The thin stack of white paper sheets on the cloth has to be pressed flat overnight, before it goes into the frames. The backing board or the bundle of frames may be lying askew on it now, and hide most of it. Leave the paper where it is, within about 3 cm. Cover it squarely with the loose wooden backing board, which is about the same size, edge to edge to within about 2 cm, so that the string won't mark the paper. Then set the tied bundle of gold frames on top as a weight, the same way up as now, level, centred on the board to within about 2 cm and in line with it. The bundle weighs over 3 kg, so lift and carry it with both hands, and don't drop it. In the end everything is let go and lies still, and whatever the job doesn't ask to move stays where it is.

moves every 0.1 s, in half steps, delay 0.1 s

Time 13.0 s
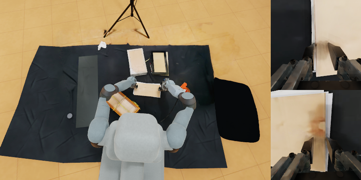C573 R583861357486599509598515491026e607720288 L506861364514599505598487489026e446728311

R520466498 L494460506
R511456497e524452505 L501450504
R506470500e512464510 L506466506
R508490500 L507486504
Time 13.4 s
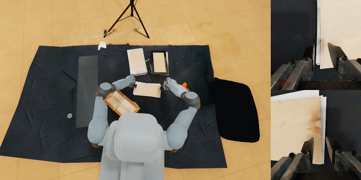C573 R585854357486599509598515490026e610716288 L504854365513599506599487489026e441724312

R506502495 L506496502
R505502497 L503496503
R506502500 L503496503
R506502500 L503496503
R506502500 L503496505
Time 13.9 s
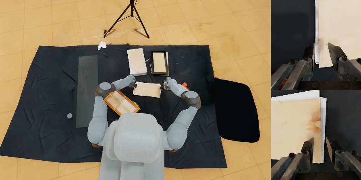C573 R586854357486599509598515491026e610714289 L504854365514599505598487488026e441724312

R505502497 L503496505
R505502497 L503496505
R505502497 L502498507
R504502499 L502496507
R504502499 L501496504
R504502499 L503496503
R504502499 L503496505
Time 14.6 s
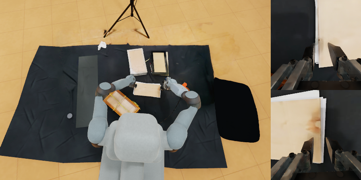C573 R586854357486599509598515491026e610714289 L504854365514599505598487488026e441724312

R504502499 L503496505
L503496505
L503496505
L503498505
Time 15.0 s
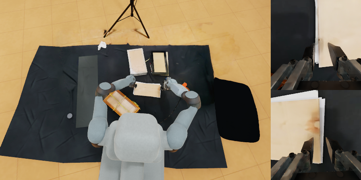C573 R586854357486599509599514491026e612713288 L504854365514599506598487489026e439723313

L502496507
L503498505
L503498505
L503498503
L503498503
L503498503
L503498503
R479476481499508497527 L487474496500508500527
R457450462499518497527 L468450490501518503527
R429430453498522499519 L452434487503524505519
R420424448498522499505 L455430478503526505506
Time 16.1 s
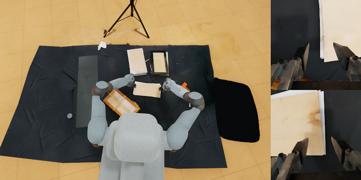C573 R582847350492599508597510478052e616709285 L498846364512599505597489479051e432716314

R413426444500520500500 L453432475501526504500
R416432441499520497500 L449436474501524504500e448422507
R423450445498516499500 L455454478501520503500e463430505
R429464453499512502500 L456470480501516503500
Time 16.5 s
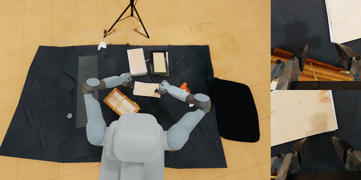C573 R566834339495600508593507463052e621705281 L488833360511599505593492463053e421704315

R443472455500512500500 L456480480501514504500
R462482474e504518487 L474488488501508503500e494460505
R461492471500504500500e502528486 L476494489500506500500e500458506
R454496461498508499500 L460496486501510503500
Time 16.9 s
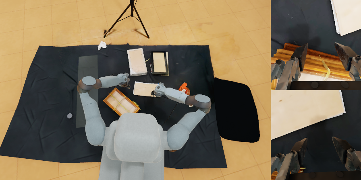C573 R559831332497600508591506458052e622706280 L482831357510599505590493458053e417697314

R436494449497508501500 L448496484501508504500
R459494471 L473498487
R461498469500502500500e494532492 L474500488500506500500e505468506
R453500462501506498500e490542491 L465502485502508501500e501460504
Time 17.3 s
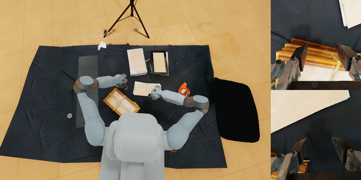C573 R551831325500600508588504453052e620711280 L475830354510599504588493453053e414692314

R433502446497506501500 L446502483501508504500
R458500468 L469502486
R463500472499504502500 L470502489499504502500
R455500463500508500500 L465502485501506503500e500472500
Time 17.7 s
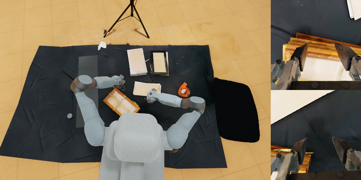C573 R542831317500600507586504449052e617718280 L467831352508600505586495449053e413687313

R436502449500506500500e473544500 L453504481501506503500e498468499
R461500469e485534493 L468502488499506502500
R460502467497504501500 L470502489499504502500
R454500465500508500500 L462502486501506503500
